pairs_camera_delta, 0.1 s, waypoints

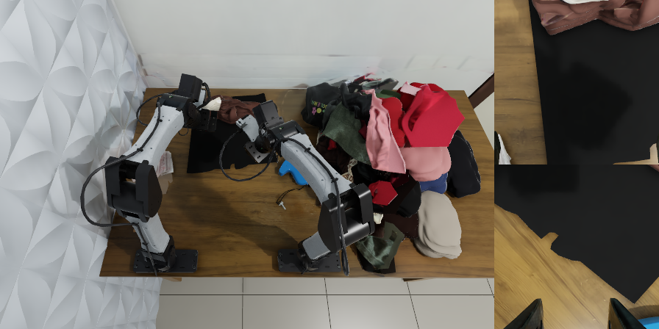R 20 -53 886, -33 9 94, 70 -65 31, 42. L -170 -144 929, 2 1 100, 99 10 -2, 98. Camera 935, 1 -47 -88

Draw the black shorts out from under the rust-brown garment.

R: position x=-27 y=+2 z=+20 rotation rx=+1.4 ry=-2.9 rz=-2.7 grip=-1 | L: position x=+15 y=-16 z=+19 rotation rx=+2.0 ry=-0.7 rz=-2.5
